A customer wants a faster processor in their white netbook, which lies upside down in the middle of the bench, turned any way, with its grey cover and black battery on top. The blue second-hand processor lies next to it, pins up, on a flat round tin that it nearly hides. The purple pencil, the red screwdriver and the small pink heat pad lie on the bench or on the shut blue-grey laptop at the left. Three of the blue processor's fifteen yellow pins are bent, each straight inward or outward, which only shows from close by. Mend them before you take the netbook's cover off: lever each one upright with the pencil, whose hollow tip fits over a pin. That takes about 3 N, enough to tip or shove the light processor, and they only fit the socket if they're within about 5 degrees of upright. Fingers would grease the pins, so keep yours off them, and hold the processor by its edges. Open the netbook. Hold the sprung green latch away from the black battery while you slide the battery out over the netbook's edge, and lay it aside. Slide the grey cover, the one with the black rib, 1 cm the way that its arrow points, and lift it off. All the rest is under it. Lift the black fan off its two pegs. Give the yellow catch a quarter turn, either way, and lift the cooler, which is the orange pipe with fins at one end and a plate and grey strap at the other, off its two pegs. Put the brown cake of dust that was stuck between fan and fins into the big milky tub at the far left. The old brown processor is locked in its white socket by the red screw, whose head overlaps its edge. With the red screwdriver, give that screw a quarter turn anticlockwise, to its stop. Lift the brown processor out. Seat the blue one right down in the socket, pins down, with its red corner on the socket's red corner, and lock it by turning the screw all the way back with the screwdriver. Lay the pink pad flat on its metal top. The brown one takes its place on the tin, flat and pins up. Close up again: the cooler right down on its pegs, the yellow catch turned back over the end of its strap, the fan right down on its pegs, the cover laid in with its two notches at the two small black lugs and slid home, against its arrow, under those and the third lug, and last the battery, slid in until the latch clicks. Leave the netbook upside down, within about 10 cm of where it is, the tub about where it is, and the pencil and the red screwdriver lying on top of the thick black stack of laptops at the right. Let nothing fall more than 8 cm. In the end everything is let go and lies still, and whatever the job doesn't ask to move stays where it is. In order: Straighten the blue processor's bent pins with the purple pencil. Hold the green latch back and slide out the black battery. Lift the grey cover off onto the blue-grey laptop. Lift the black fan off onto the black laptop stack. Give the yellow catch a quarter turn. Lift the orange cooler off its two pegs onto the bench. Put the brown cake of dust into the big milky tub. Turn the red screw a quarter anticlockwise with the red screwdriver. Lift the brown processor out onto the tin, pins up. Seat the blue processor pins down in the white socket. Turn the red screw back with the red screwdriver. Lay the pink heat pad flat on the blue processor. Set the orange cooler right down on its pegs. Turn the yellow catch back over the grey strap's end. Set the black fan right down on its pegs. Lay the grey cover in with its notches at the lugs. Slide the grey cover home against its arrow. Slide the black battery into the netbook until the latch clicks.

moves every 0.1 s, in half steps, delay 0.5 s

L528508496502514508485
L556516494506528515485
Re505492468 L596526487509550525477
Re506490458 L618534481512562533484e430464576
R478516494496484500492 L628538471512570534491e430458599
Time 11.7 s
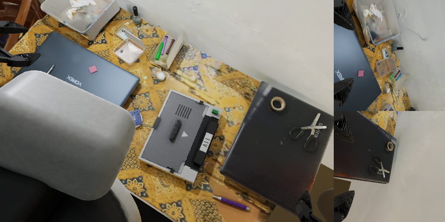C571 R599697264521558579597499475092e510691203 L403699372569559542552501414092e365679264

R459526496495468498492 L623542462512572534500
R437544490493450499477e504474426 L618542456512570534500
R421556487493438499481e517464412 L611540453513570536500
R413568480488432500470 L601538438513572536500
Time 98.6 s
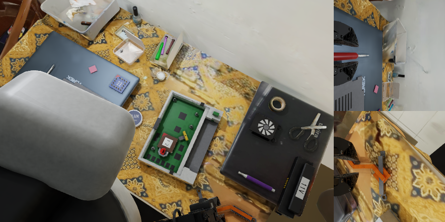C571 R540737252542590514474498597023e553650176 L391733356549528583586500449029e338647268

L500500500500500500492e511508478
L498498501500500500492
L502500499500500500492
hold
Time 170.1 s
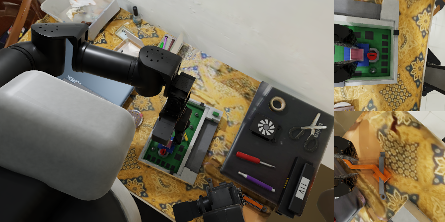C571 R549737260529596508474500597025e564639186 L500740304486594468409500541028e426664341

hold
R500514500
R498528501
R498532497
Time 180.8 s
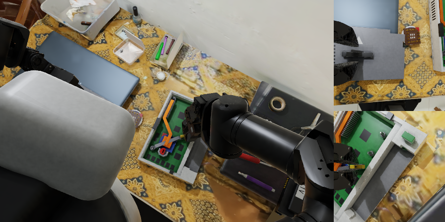C571 R513739309480598493532500405008e562620256 L429729332529594483449500414030e347612331

R502502499
R502502499
R502504499
R502504499
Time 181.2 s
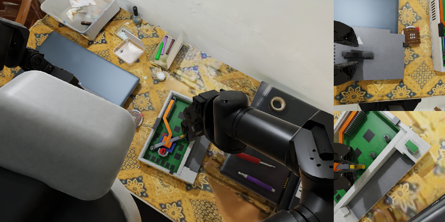C571 R513739309481598492536500407008e561618258 L429729332529594483449500414030e347612331

R502502499
R502502499
R502504499
R502504499
R502502499
R502502499499500498514
R502502499499500498513
R502496499500500500510
R502488499e495476507
R504460500e498456501
R510436501
R543422508502510499500
R572420510502522499500
R609450514502538499516
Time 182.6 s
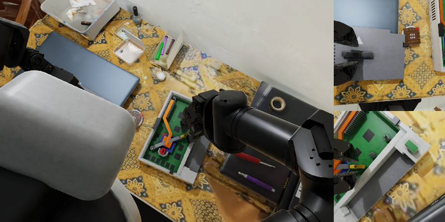C571 R513737309480598492535499406019e561614257 L429729332529594483449500414030e347612331

R623482515502548499516
R637500510500554500527
R634500509500554500520
R636502508500554500529
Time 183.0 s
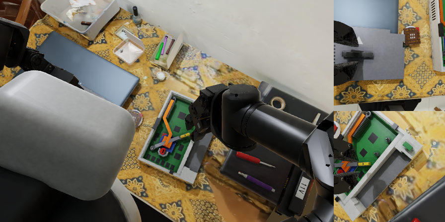C571 R521724309480598493528499404019e564608252 L429729332529594483449500414029e347612331

R633502508500554500521
R624504508500550500524
R613504509500546500515
R567520506500528500509
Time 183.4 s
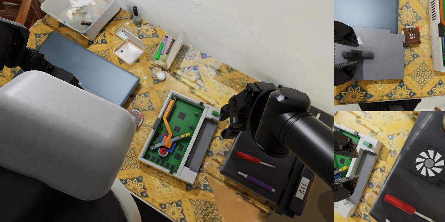C571 R547721312479598502492500400045e569607241 L429729332529594483449500414029e347612331

R529536502500512500500
R502528499
R499510498
hold
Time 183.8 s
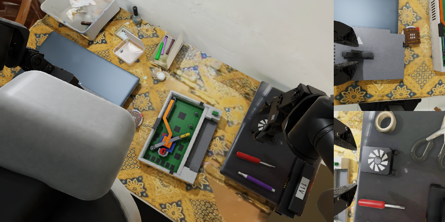C571 R574722314481598509456500410075e570611237 L429729332529594483449500414029e347612331

hold
R501514502
R502530503
R500536500
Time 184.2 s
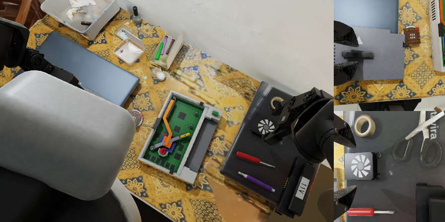C571 R576726314481598509453499412076e570614238 L429729332529594483449500414029e347612331

R499532498
R500518500500500500473
R500508500500500500473
R501502502502500499479
R500502500500500500487
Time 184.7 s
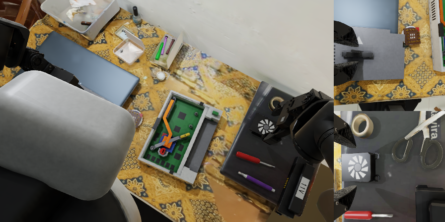C571 R577731314481598510453500412076e570616239 L429729332529594483449500414029e347612331

R500502500500500500487
R500502500500500500487
R494478501
R488456502
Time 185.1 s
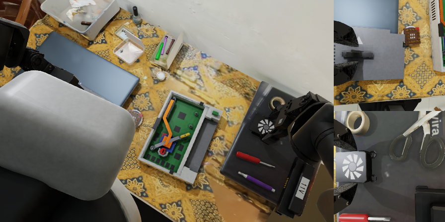C571 R577733314481598510453500412064e570617240 L429729332529594483449500414029e347612331

R447456516
R408470524502496499490
R373484528501492502490
R372490529501492502490
R370496530500492500490
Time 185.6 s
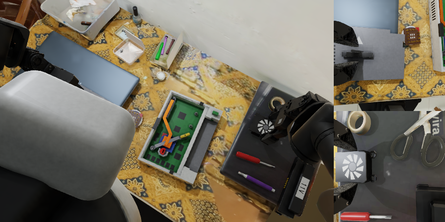C571 R575729314481598509453499412064e570615240 L429729332529594483449500414029e347612331

R370496530500494500490
R366498527501494502490
R368500526501494502490
R372506526499494503490
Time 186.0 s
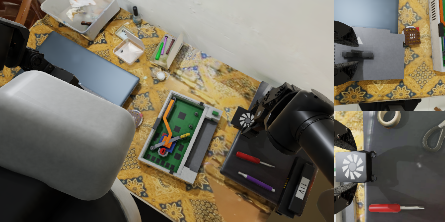C571 R554726318481598509454500411064e568611244 L429729332529594483449500414029e347612331

R377514526499494503490
R422536517
R463552507
R493544499
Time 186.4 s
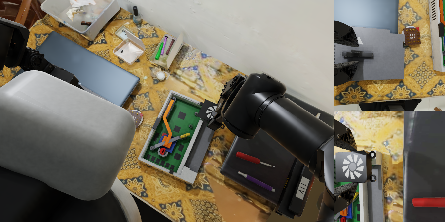C571 R529725324482598509456500410064e563611255 L429729332529594483449500414029e347612331

R496528498
R501512502
R500506500e502512496
Re502510496
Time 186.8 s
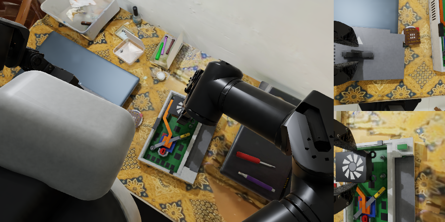C571 R512731328480598509459500409064e556616264 L429729332529594483449500414029e347612331

hold
hold
hold
hold
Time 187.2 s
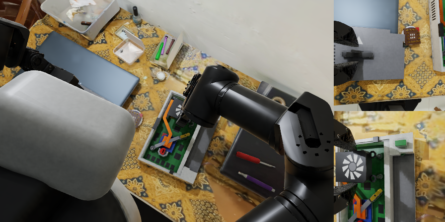C571 R512735328481598508459500409064e556619265 L429729332529594483449500414029e347612331

hold
R500504500
R500510500501498497490
R500516500
R502518499
R502520499
R501522502
R500524500
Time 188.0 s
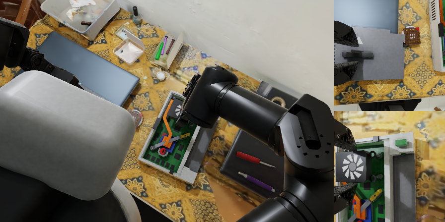C571 R512735328481598508459500409064e556621265 L429729332529594483449500414029e347612331

R500524500
R500516500
R500506500
hold
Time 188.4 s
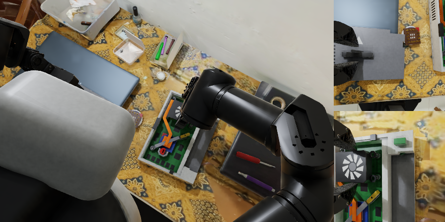C571 R511739328481598508460500408064e555623266 L429729332529594483449500414029e347612331

hold
R500500500500500500514 L499514498497500499500
R500500500500500500511 L501528497
R500492500500500500508 L497532495
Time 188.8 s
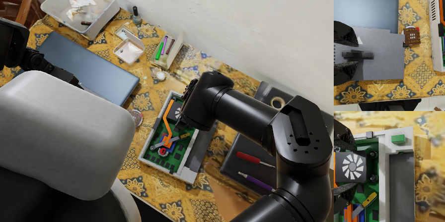C571 R512742328481598508460500409064e554625266 L429729332529594483449500414029e347612331

R500484500 L498528497
R501466502 L497518499498500501471
R502454503 L499508498500500500471
R503468505 L499502498500500500480
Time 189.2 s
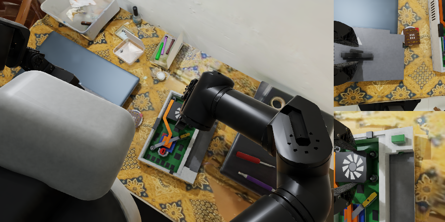C571 R512742328481598508460500409071e555624266 L429732332530594482449500414029e347613331

R502486503 L497502499500500500490
L496502498500500500490
L496502498500500500490
hold
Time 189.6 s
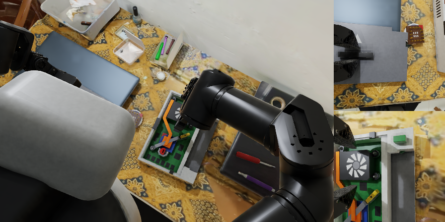C571 R511737327481598508460500409073e555622266 L429735331530594482449499414011e348616332

hold
hold
hold
hold
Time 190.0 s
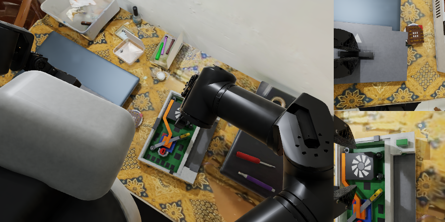C571 R511735327481598508460500409073e556619265 L429735331530594482449500414011e347615332

hold
R503474498 L501476497
R507448496 L505452497
R525414488500508500500 L553440493502520499490
R539396476500514500500 L593442486502538499490
R575430458498534497500 L632462474501554493490
R600472437495552496500 L643484472502564492490
R610496422492560498494 L646496466499566494490
R606496424493560499494 L643498465497566495490
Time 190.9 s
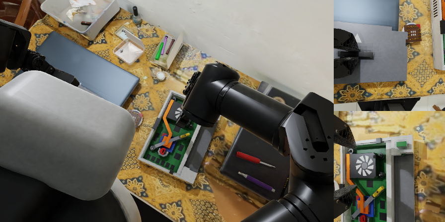C571 R515723324481598508456498410073e560614259 L432728329525594478442497419011e350622334

R606498424493562499491 L641498469497566495490e649612524
R610500422492562498494 L638498472500566496490e660584520
R612500423492562498493 L640498471500564496490
R612500423492562498495 L639496474501566497490
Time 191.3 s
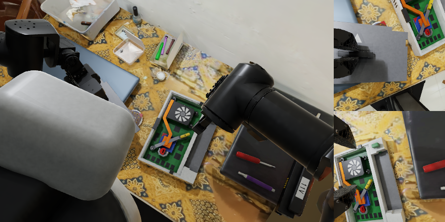C571 R535716311487599509426497433071e567610244 L458726323514594469412498453011e367645341

R612500423492562498493 L633498475501564497490
R613500420492562498495 L630498477501562497490
R615500419491564496493 L592512485502542499490e636466489
R617500418491564496495 L562524492502524499490e593466489
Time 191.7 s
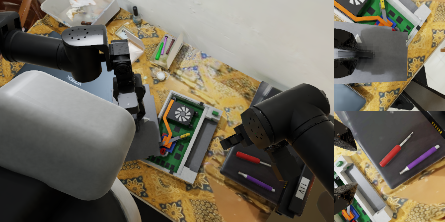C571 R555716297492599508406495466063e572611229 L481726316502593464400500495011e394660344

R609502425492558498494e499514462 L524526505504512502490
R604502428494554497500e499514470 L511516503
R560522457496534498500 L505506504
R527538478497516499500 L504498502e504480511
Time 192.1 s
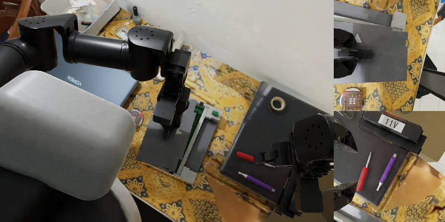C571 R577715280497600505401496511056e573613216 L505727310489593465407502536011e424661343

R503530489 L505496502e502480512
R502514492 L502494508
R501504497 L502494503
R501504497 L504494502
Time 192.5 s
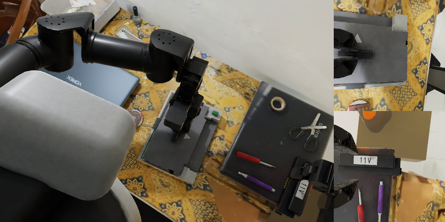C571 R597717268500600502411499546051e573615210 L508732310486593467409500541011e433658342

R501504497 L504494502
R501504497 L504494502
R501504497 L504494502
L504494502
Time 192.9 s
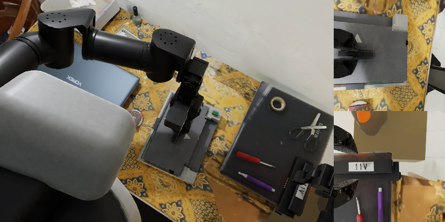C571 R597719267500600501412499547050e573616210 L508732310486593468409500541011e434656343

L504494502
L504496502
L501496502
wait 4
L504506502
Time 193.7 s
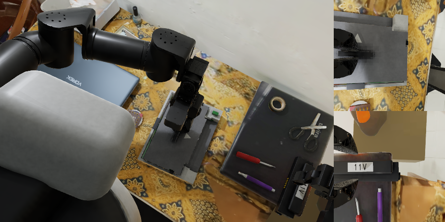C571 R597720267500600500412499547050e573616210 L508732311486594468409500541011e434656343

L504514502501498497490
L503518501
L496522498
L495516498500500500514
L496512500e503490505
L490508503e500486509
L488504507501502502495
L485504506501500502492
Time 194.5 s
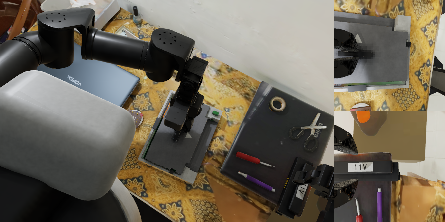C571 R597720267500600500412499547050e573616210 L509734311488594468408502540011e433656343

L487504505501500502493
L485504506
L485504506
L489504504
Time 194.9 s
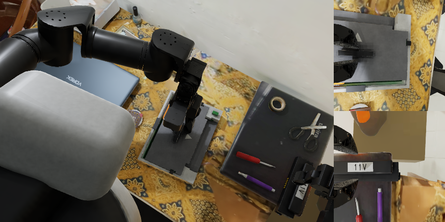C571 R597720267500600500412499547050e573616210 L508735312488594468408502540021e433655344

L493504499
L495504498
L496504500
L496504500
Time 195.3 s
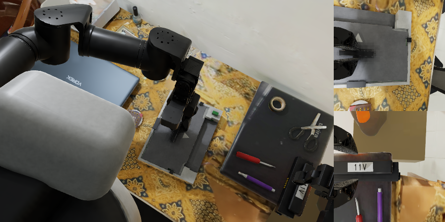C571 R597720267500600500412499547050e573616210 L506735313488594468408502540015e432655345

L496504500
L496504500
L496504500
L496504500
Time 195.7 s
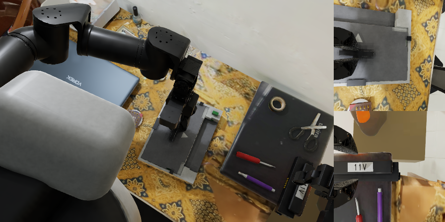C571 R597720267500600500412499547050e573616210 L505735313488594468408502540015e431655345

L496504500
L496504500
L496504500
L497504499
R500516500 L498502501500500500512
R498532501499498498500 L500500500500500500512
R496536498 L502490499500500500509
R495532498 L503480498
R496520498499500503467 L506462499
R498508497499500503467 L510450501
R502500499500500500476 L513462502
R500500500500500500487 L510482501
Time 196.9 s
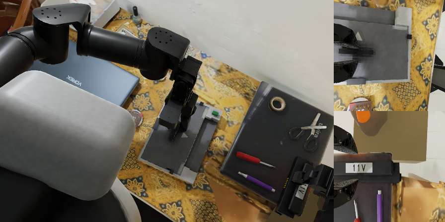C571 R597724267501600500411500546050e573617211 L504735313486594468408500540025e431654346

R500500500500500500487 L507492501
R500500500500500500487 L506494499
L506494499
L506494499
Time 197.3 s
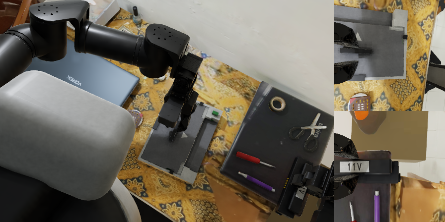C571 R597727267500600500411500546032e573619212 L504729313486594468409500540026e430653347

L507494501
L509494500
L506494499
L506494499
L506494499
L506494499
L506494499
L504496500
L504498500
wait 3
R496474500
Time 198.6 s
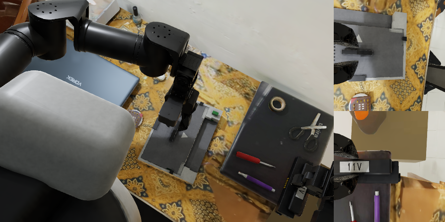C571 R597727267500600500411500546032e573618211 L505728313487594468408501540026e430653347

R492450502
R461434529
R431432553502498499490
R397458565501494502490 Le502486508
R389486567500494500490 Le502482508
R379498562499492503490 L496502505
R380498561499492503490 L495504503
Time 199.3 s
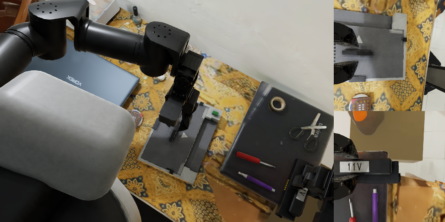C571 R594720267500600498412501547032e573617211 L505728313487594468408501540026e430652347

R380498561498494501490e499520551 L496504500
R375498559497494502490e497526559 L496504500
R376508561498494505490 L475496517
R384516559499494503490 L454488533
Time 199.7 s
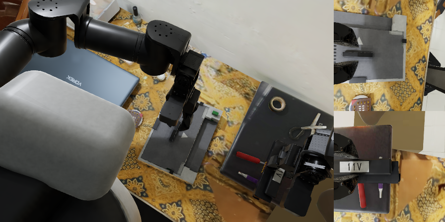C571 R572715280499600498411500545032e573615216 L506727312488594468408502540026e431650348

R429538533 L429480554
R464556513 L415472562
R493546504e496534509 L429478554
R496524500e498524501 L450484537
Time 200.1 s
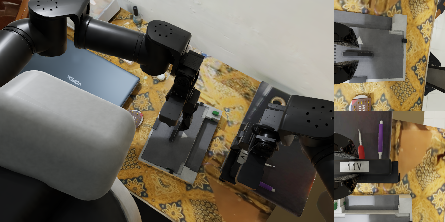C571 R548716293498600497409500542032e573618227 L504727313488594468408502540026e428650349

R498506504 L475492517
R498500504 L491498508
R498496505
R500496504
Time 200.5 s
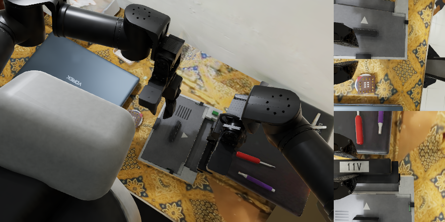C571 R538725297499600496409500541032e571623235 L490723324488594468408502540026e417647353

R500496504
R500496504
R500496504
R498496504
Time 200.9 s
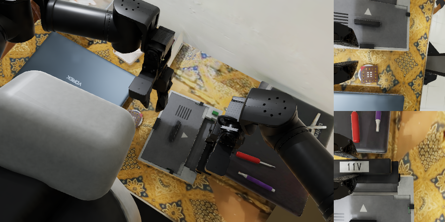C571 R538726298498600496409500541032e571625236 L487722326487594468408501540026e412645354

R499496503
R499496503
R499496503
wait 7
R502504499
R502508499499498498490
R502512499
R501514497
R501514497
R500512500
R500514500
R501516497
R499520494503500498490
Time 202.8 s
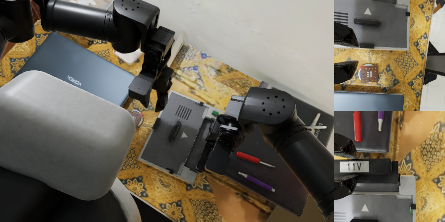C571 R538727298499600496408501540032e570625237 L487722326487594468408501540026e412645354

R500524491507500496490
R498526488
R496528489502500499490
R497530490
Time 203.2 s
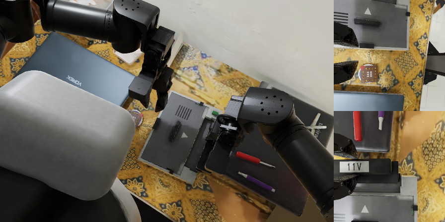C571 R538728299499600497408501540032e570626237 L487722326487594468408501540026e412645354

R497530490
R492528493
R500500500500500500490
R500500500500500500490
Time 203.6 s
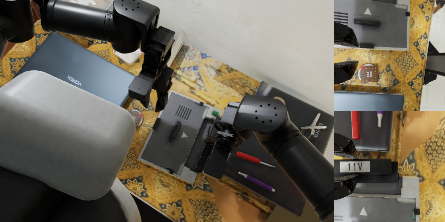C571 R539732299502600501408501540032e571628235 L487722326487594468408501540026e412645354

R510508501
R509506495
R507504496
R502504496
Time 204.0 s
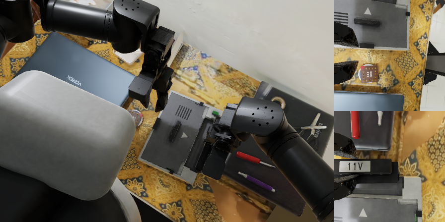C571 R539731299502600502408501540033e571628235 L487722326487594468408501540026e412645354

R501504497
R501504497
R497498495488500502490
R493494492476500502490
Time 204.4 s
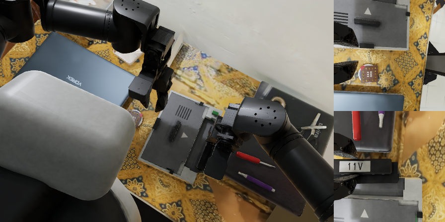C571 R540732299502600503408501540033e570628236 L487722326487594468408501540026e412645354

R498488501479500500490
R501490502484500500490
R502490496491500500490
R502488495
R502482492
R500476496
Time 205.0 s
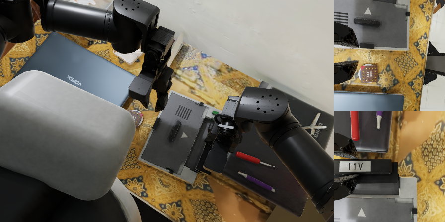C571 R538730298500600491408504539033e569627240 L487722326487594468408501540026e412645354

R502482499
R502490499497500499490
R502502499
R503514501
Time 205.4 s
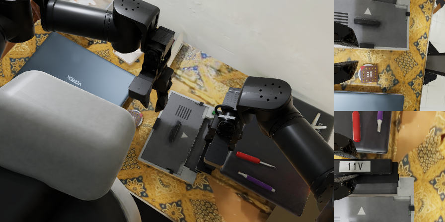C571 R538727297500599487408505539033e568626243 L487722326487594468408501540026e412645354

R501514497
R499508494
R500504496
R500504496
